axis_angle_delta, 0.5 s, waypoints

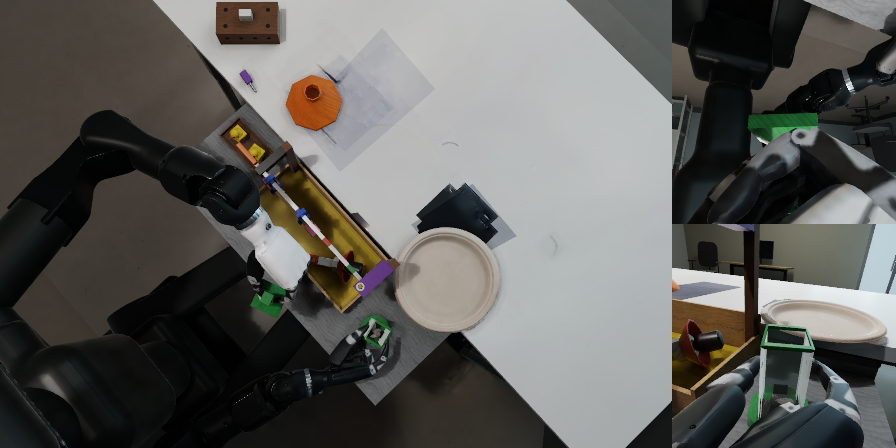R 430 -209 22, 93 37 -2, 37 -93 8, 40, tips -14 80 179, -17 138 189, -23 87 125, -40 84 125, -57 84 116. L 316 -23 167, -71 -37 -60, 45 -89 1, 16, tips 21 100 168, 22 144 173, 26 104 118, 46 107 114, 62 108 107. Camera 437 -63 1102, 6 8 -100, 80 -61 0

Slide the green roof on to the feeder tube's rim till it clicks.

right position: 0.0 0.5 2.6; rotation: 0.33 -0.93 0.14 1.1; gripper: 0.0
left position: 0.1 0.0 0.0; rotation: 0.90 -0.08 -0.44 0.8; gripper: 0.0; thumb: 0.0 -0.1 0.0; index: 0.0 -0.1 0.0
